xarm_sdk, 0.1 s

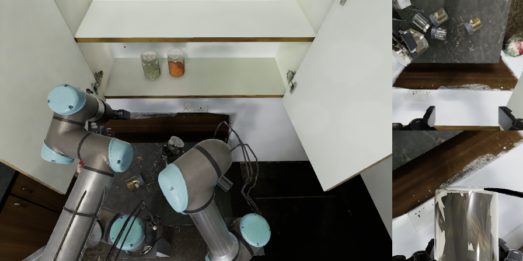R 406 92 501, 94 11 -33, 8 84 54, 79. L 377 299 782, 47 -1 -88, 0 100 -1, 87. Camera -111 -2 1432, 55 -2 -84, -2 -100 1
right.set_servo_cartesian([405.6, 91.6, 500.5, 121.3, 51.2, 122.3])
right.set_gripper_position(767)
left.set_servo_cartesian([376.8, 298.6, 781.9, -179.3, 28.2, -179.4])
left.set_gripper_position(848)

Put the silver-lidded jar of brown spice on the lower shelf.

right.set_servo_cartesian([445.3, 99.4, 610.6, 117.1, 65.5, 120.2])
right.set_gripper_position(372)
